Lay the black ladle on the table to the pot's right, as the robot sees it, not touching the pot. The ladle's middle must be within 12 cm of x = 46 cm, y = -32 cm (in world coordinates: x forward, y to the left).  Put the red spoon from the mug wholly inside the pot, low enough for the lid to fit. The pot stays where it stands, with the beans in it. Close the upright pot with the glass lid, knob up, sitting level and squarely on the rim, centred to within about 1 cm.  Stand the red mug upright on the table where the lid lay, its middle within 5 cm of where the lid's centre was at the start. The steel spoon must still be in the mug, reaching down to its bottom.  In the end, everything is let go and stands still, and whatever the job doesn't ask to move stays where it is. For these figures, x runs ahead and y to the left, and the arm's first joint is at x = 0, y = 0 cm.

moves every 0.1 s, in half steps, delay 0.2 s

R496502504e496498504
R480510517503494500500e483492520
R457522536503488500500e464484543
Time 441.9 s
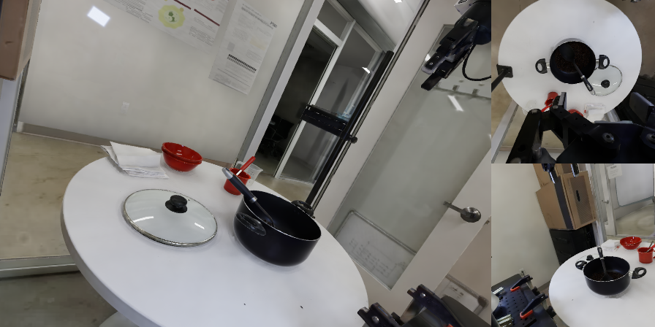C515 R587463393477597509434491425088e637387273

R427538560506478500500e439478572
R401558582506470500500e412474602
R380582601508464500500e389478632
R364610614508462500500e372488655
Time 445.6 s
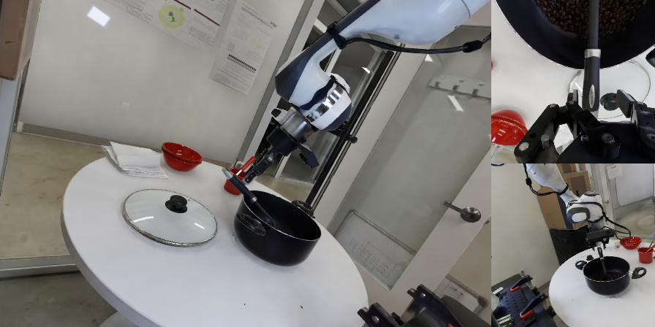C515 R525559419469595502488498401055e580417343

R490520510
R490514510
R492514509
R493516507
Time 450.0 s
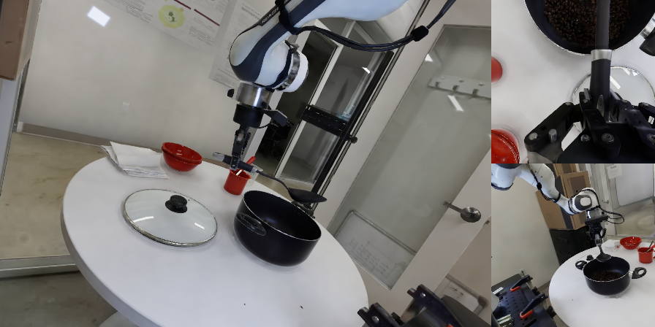C515 R515554421514599499488500401028e558429333

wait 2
R517500505499508499490
R533502512499518499490
R560502525497532497490
R577504533496540499490
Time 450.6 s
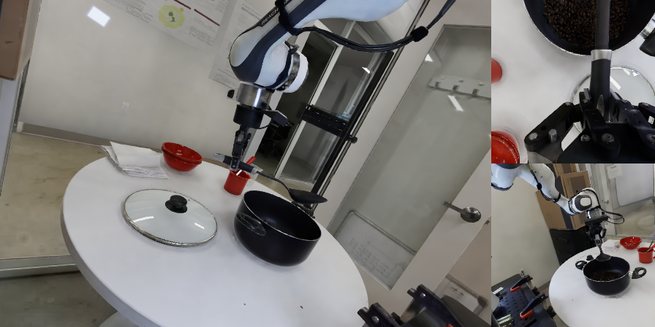C515 R516554421514599498487500401028e558429333

R560504525497534500490
R560504525496536501490
R561504523496540501490
R543504516496532501490
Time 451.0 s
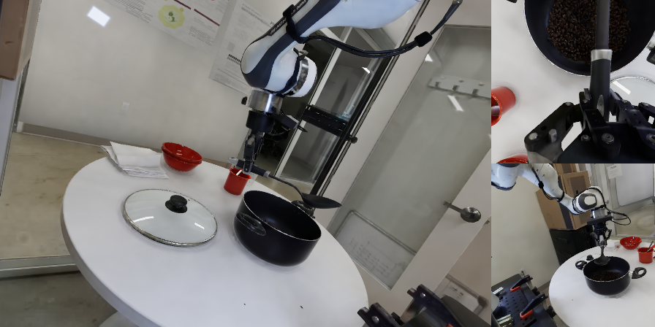C515 R527554426517598496470501405028e560429336

R551504522496536501490
R558504523496542501490
R546504519497534503490
R553506523497536503490
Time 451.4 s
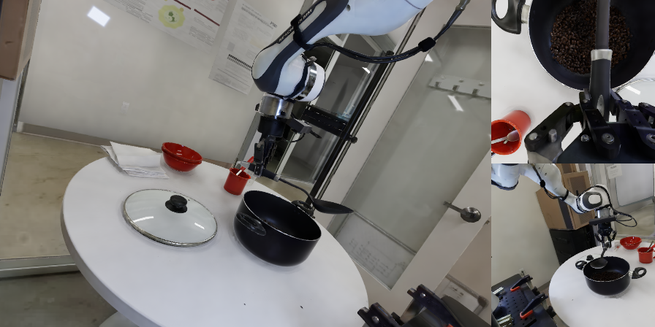C515 R536554430518598492454501411028e563430339

R560506525497540503490
R547504518497534503490
R555504520496536504490
R561504520494540503490
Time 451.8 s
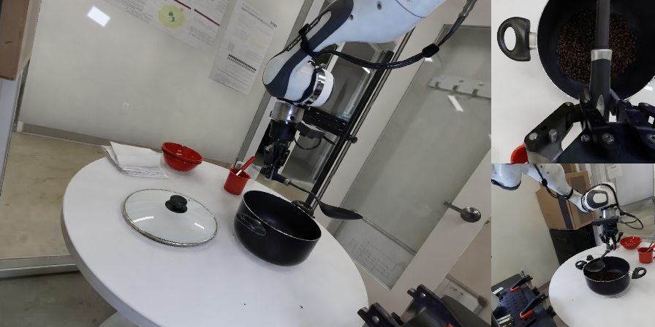C515 R545554433517598489440501420028e565430341

R548504516497534503490
R557504519497536503490
R562504519497540503490
R550504512497534503490
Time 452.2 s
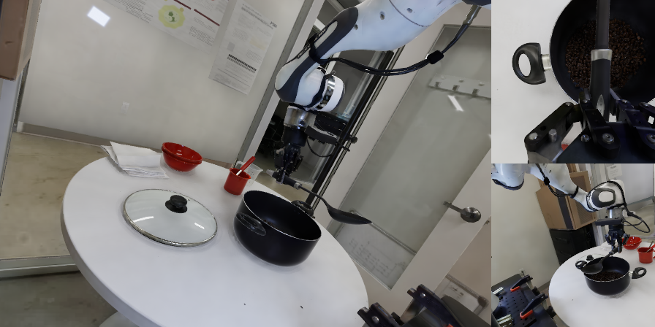C515 R557555436516598484426501433028e568431345

R558504515499536504490
R564504515499540504490
R554504511499534504490
R564504509497536506490
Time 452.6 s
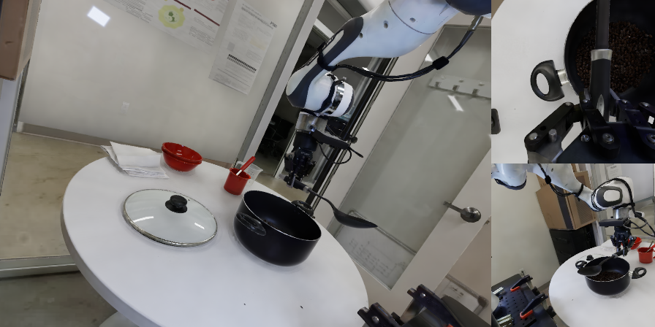C515 R567555439514597482415502447028e571432347

R569504506497540506490
R558504503497536506490
R567502503499538504490
R572502500499540504490
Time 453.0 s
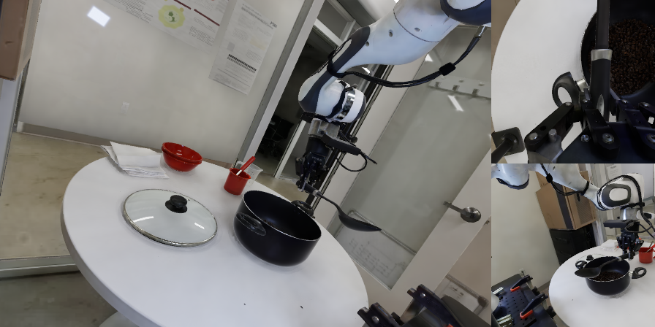C515 R576555441511597480408502461028e574432350

R561502498499536504490
R568504496500536506490
R573504493500540506490
R566504492500536506490
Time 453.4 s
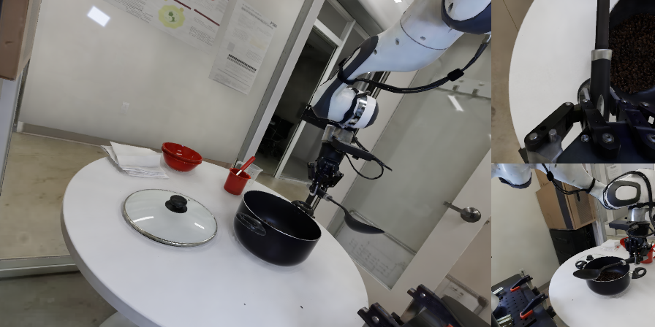C515 R589555442507597478402503480028e579432353

R572508492500538506490
R575514492500540506490
R566516492500536506490
R568530493500536506490
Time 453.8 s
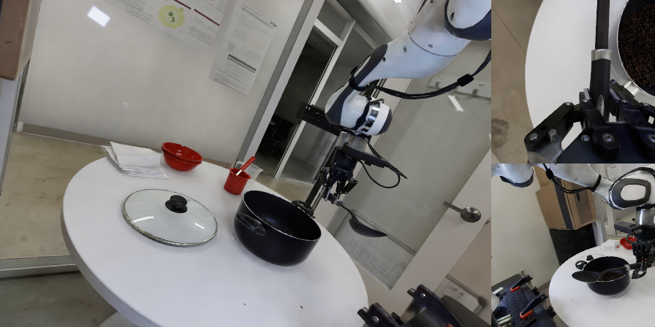C515 R601556442503597477400503498028e583432355

R568540493502536507490
R568548496502536507490
R562564499501532504490
R554576502503530503490
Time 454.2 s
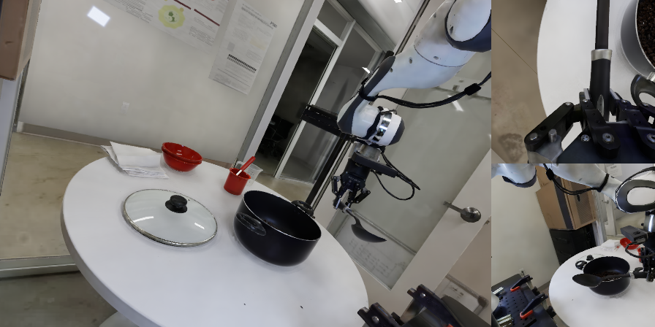C515 R612559442498597476401502515028e588434358

R544588509506526503490
R524570512506518503490
R513576515506514503490
R506578517506512506490
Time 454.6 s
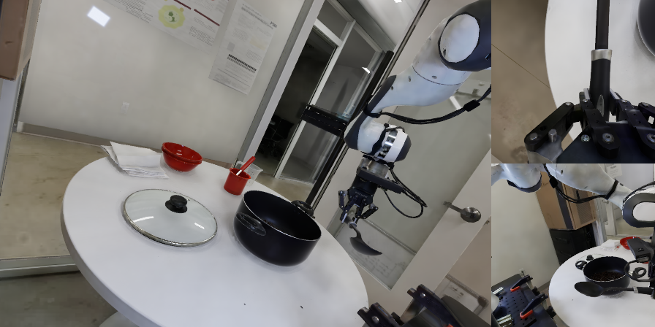C515 R622569440495597475404503528028e591440361

R502582518506510506490
R503570517506508506490
R503564517507506504490
R499554518507506504490
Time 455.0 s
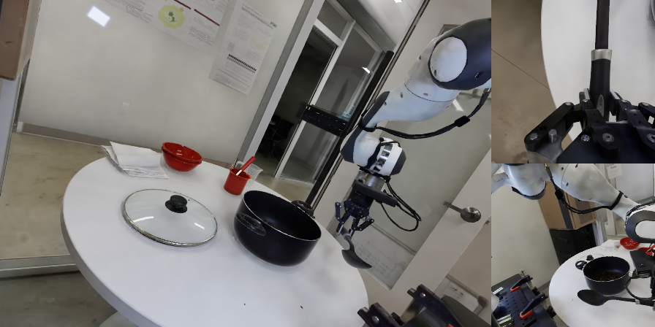C515 R624580439495597475405503531028e593447364

R496548518507506504490
R495542517506506506490
R496538516506504506490
R497528514506504506490
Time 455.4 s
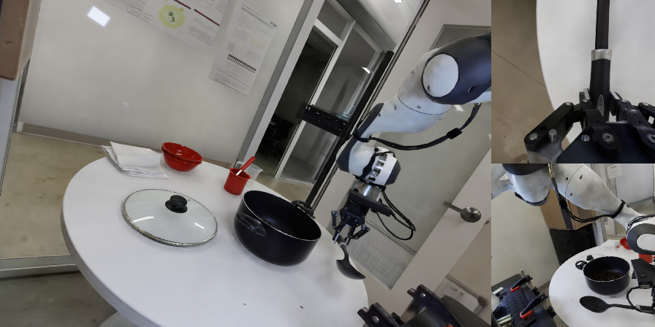C515 R624586440495597475405503532028e594452365

R497526514506506506490
R497524514506506506490
R496524516506506506490
R497526514506506506490
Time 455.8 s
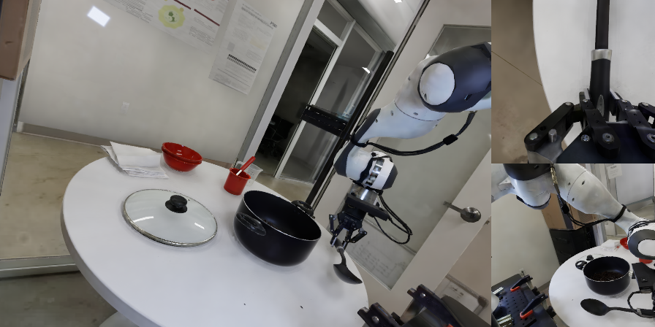C515 R624591440495597475405503532028e595456366

R496524513507504504490
R496518513507504504490
R496514513506504506490
R496508513506506506490
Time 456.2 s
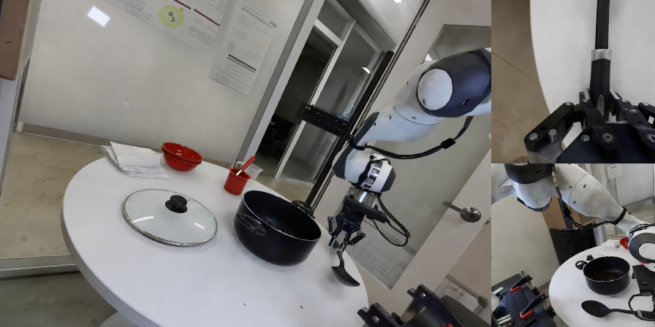C515 R624593440495597475405503532028e596458366

R497506511506506506490
R496506510506506506490
R497506509504504504490
R499504504
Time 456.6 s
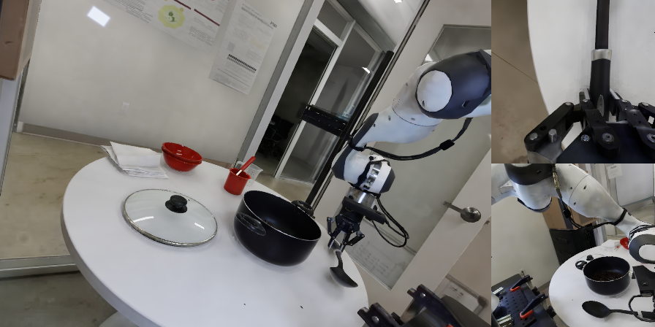C515 R624594441494597476405502533028e596458366

hold
hold
hold
hold
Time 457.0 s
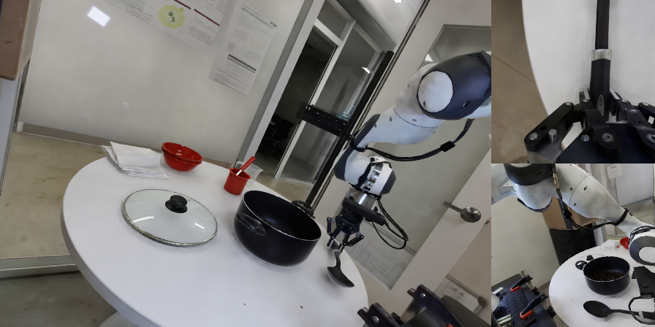C515 R624595441492597478406501534028e597459366

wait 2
R500498500500498500518
R500498500500498500518
R500498500500498500518
R501500499500498500512
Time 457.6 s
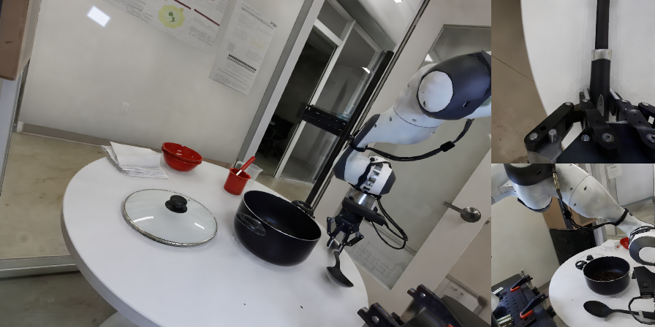C515 R624595442492597478406500534031e597459366

hold
hold
hold
hold
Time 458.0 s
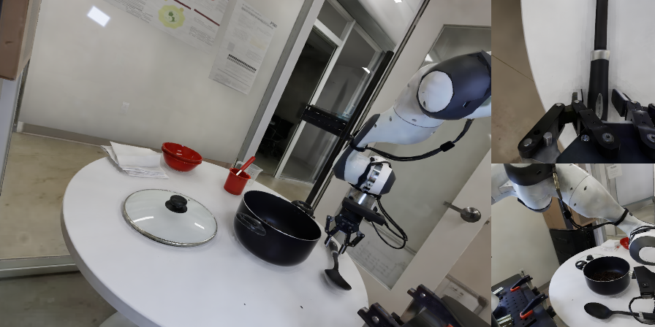C515 R624594442492597478406500534046e597459366

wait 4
R501486501
R503474503
R502440507
R497410511
R486374509501500499500
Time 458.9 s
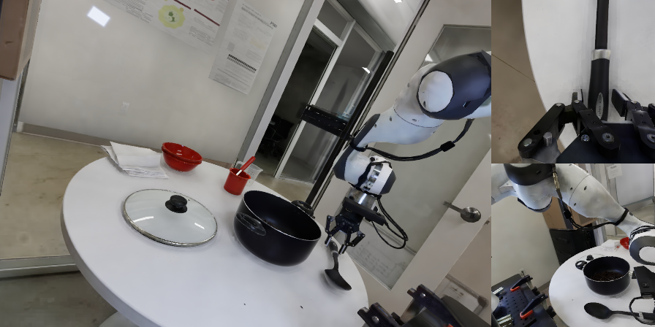C515 R624594442492597478406500534046e597458366

R477348500
R462340493500500494500
R448340491501502490500
R432374492504504487500
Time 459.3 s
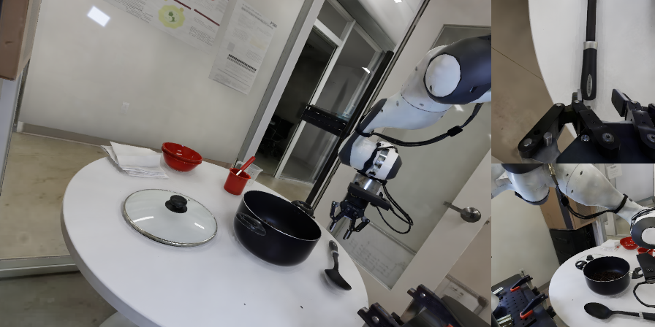C515 R623579448493598482406500533046e595450365

R421408493505506483500
R419436497507506482500
R422464505511506477500
R424480515514506477500
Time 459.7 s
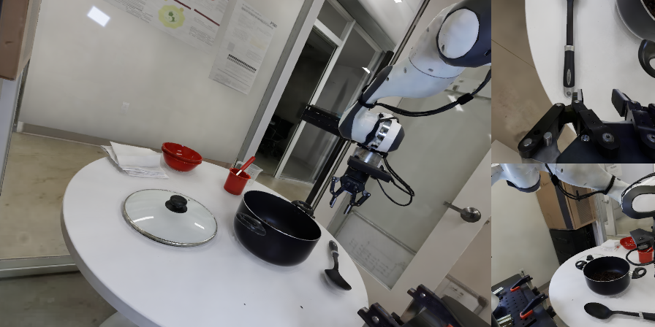C515 R613561451498599486405502532046e587438359

R425490519515508476500
R424494524517508477500
R427498529518506479500
R428504534519506477500
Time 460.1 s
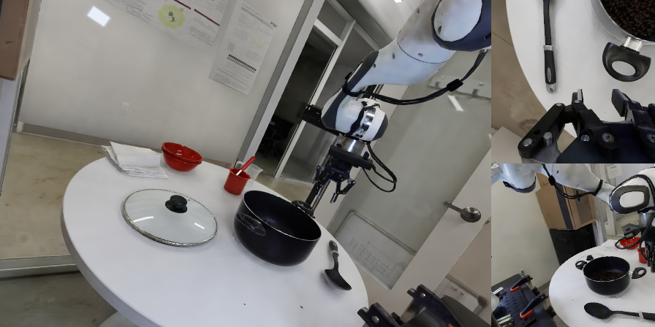C515 R598558454506600493406507533046e578437354

R428506536521504481500
R426508542522504483500
R424510546524504487500
R423510551525502491500
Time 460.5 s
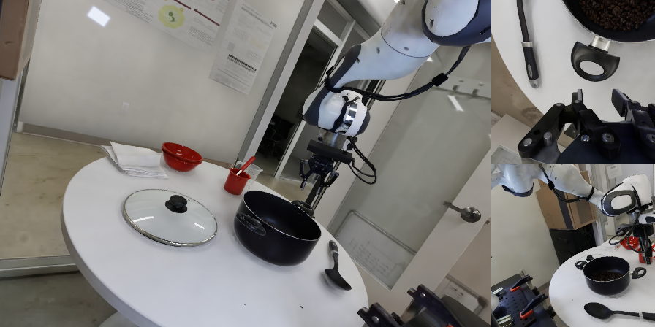C515 R585559457512599503407510534046e571439350

R420512551527502493500
R417512551527502495500
R413514549528500500500
R410516549530500504500
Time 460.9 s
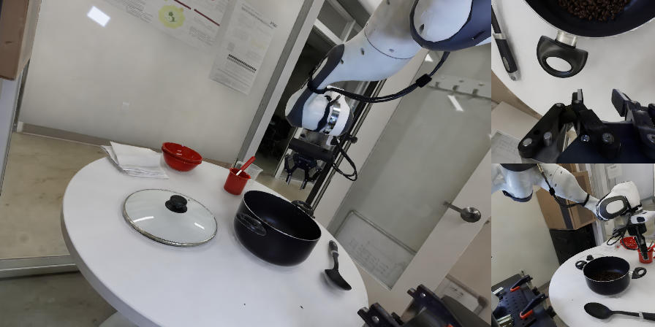C515 R573560463515598515407509535046e565443348

R406520548530500509500
R403522548530500512500
R404522547528498514500
R411520542527498512500
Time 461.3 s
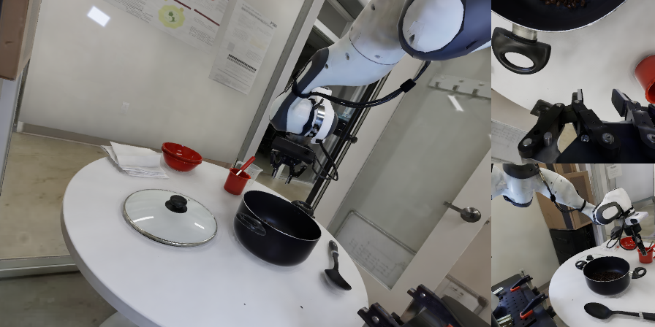C515 R560562469513595529406502533046e561448346

R431516533520500511500
R441514529517500511500
R445512528516502510500
R449510526514502511500
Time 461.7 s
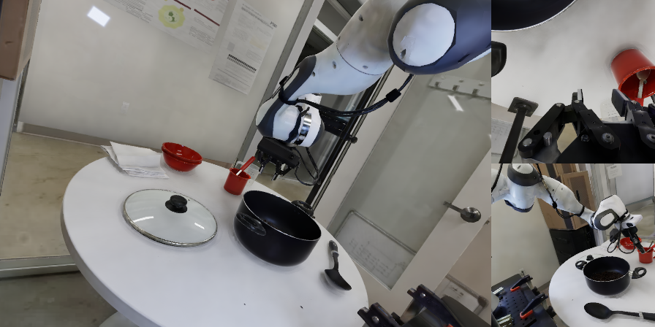C515 R549565473507591541405494530046e560454346

R452510523513500510500
R458510520511500508500
R466508517509502508500
R469506515507502507500
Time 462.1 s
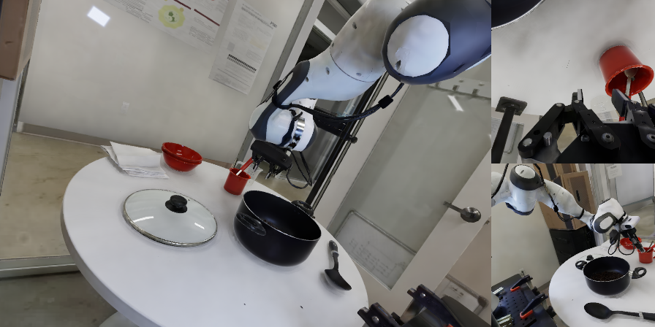C515 R544566476504588547405489529046e559457346

R469506515506502508500
R466506515507502510500
R466508515507502510500
R470508513506502508500
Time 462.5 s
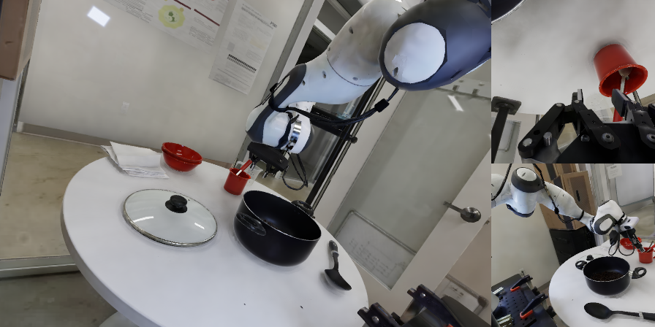C515 R542566477503587549405488528046e559459346

R478508512504502507500
R482506510503502506500
R485504510503502506500
R485502510502502507500
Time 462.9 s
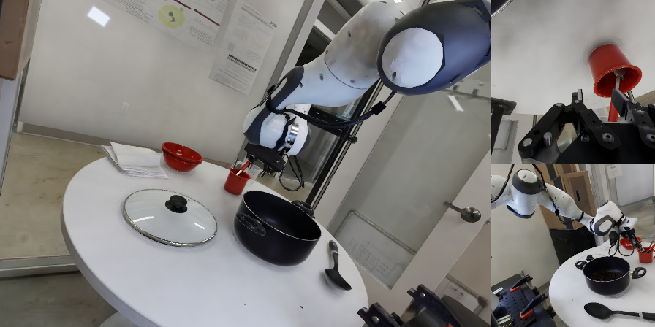C515 R539566478502586551405486527046e559460346

R486502509502504507500
R487504507500502506500
R490504504
R494504503
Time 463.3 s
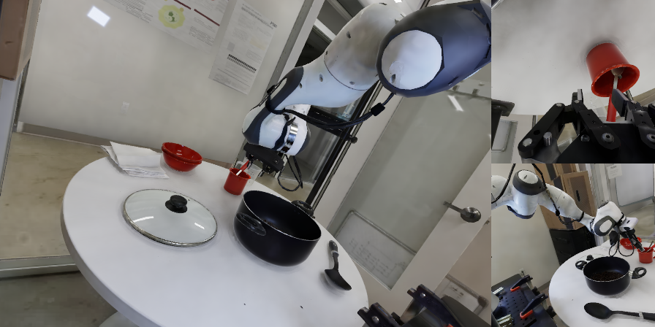C515 R538566478501585552405484527046e559461346

hold
hold
hold
hold
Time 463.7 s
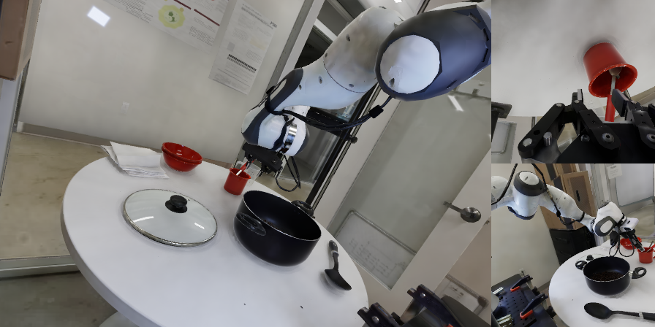C515 R537567479500585552405483528046e560462347

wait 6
R501510504500500500488
R503520511500500500488
R503538523500500500490
R503550531
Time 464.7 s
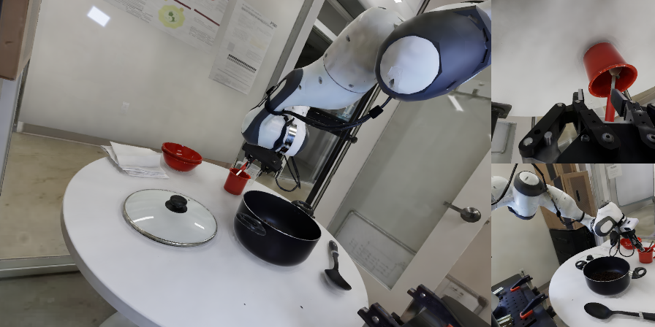C515 R537567479500585552405483528040e560463347

R502552533
R499548533
R496540530
R496532527
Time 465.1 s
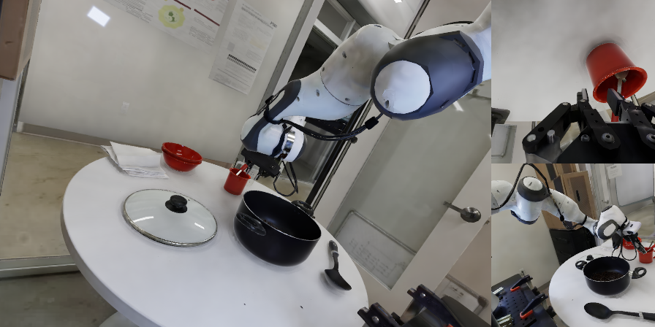C515 R538573482499586552406482528034e563469349

R496524524
R499520521
R499518518
R500518517500498494500
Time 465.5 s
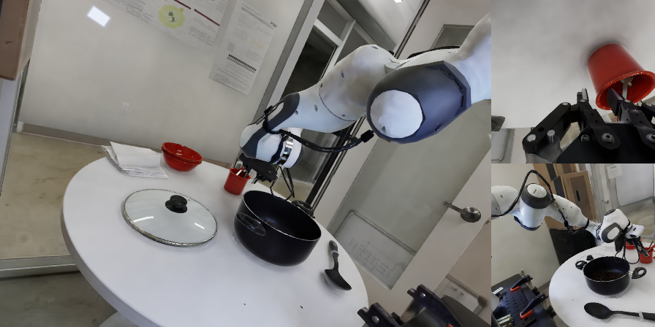C515 R538578485498586552406481528034e566476351

R500520517500498494500
R500516514501500493500
R500512511503500494500e521520510
R499508507503498494500e517512508
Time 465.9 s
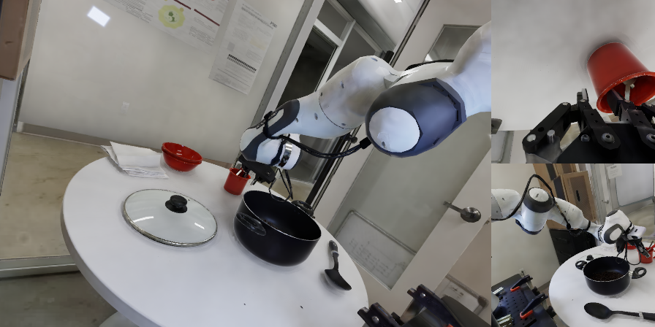C515 R538580487498586552406481528034e569480352

R499504504
R497500506
R496498504
R496498501
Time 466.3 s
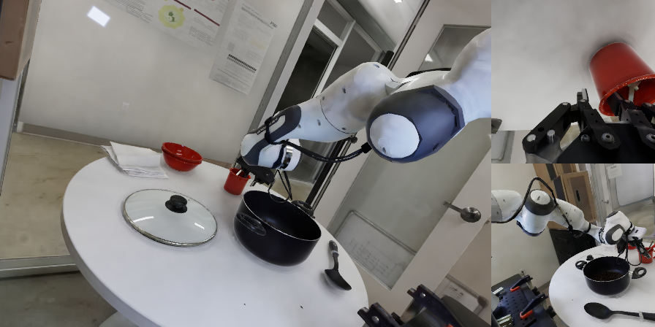C515 R539581488500586552406482528034e571482353

hold
hold
hold
hold
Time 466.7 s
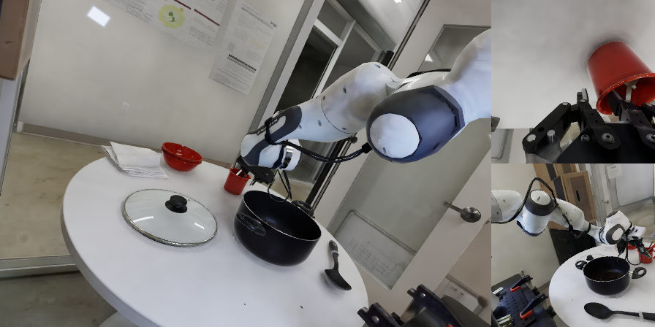C515 R538581488500585552405483528034e571482354

hold
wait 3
R501502499499500499466
R501502499499500499466
R501502499499500499468
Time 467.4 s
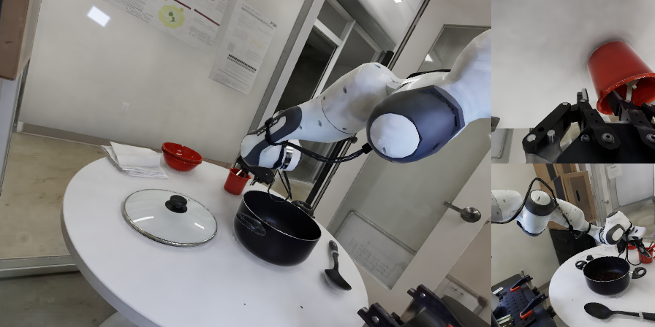C515 R538581488500585553405482527033e571482354

R501500499500502500478
R500500500500502500487
R500500500500500500494
R500500500499500499494
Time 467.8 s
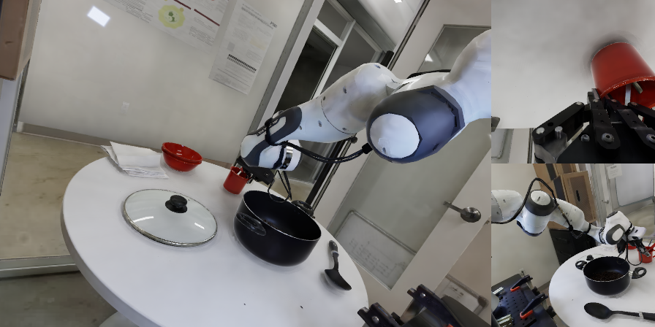C515 R538581488500585553405483528006e571482354

R500500500499500499494
hold
hold
hold
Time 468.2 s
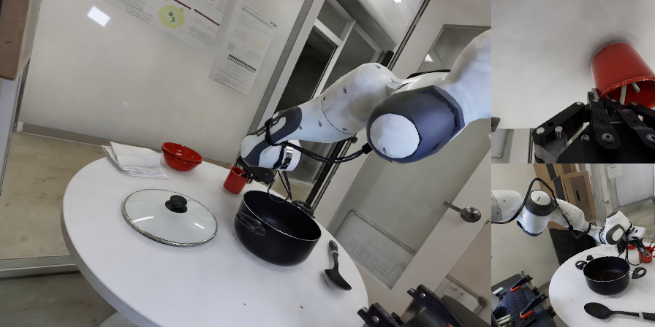C515 R538581488500585553406483528006e571482354

hold
hold
hold
hold
hold
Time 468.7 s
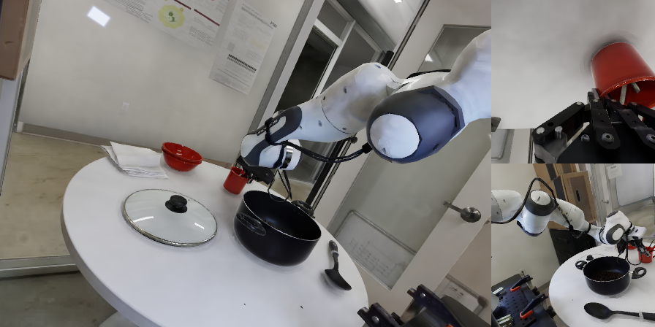C515 R538581488500586552405483528006e571482354

R500488500
R501478499
R503454494
R503432491
R504414487
R505406483
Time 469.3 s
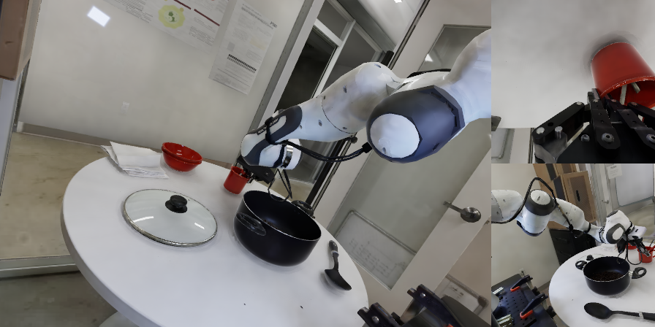C515 R538580488500585552406483528006e571481354

R507428479
R507454476
R505476474
R504490476
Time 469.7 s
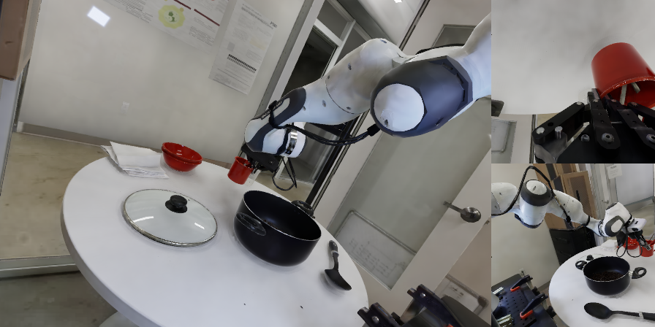C515 R538569489501585553406483529006e568472353

R501492479
R500488483
R503490483
R510498484
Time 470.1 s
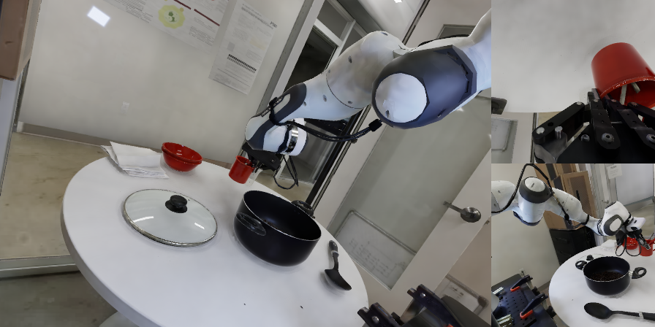C515 R538568488501585553406483529006e566470352

R518508487
R520512491
R515512496
R508508500
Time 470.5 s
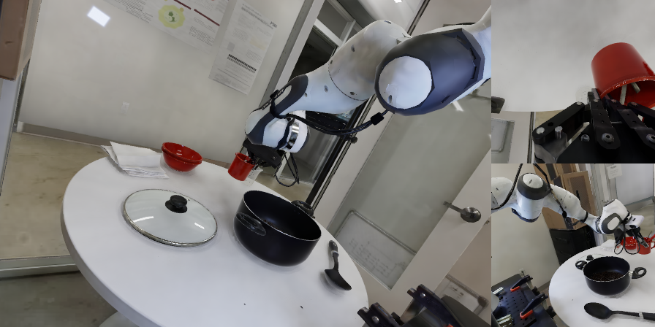C515 R538566486500585552405483528006e565466351

R500504503
R497500506
R497498506
R497498506
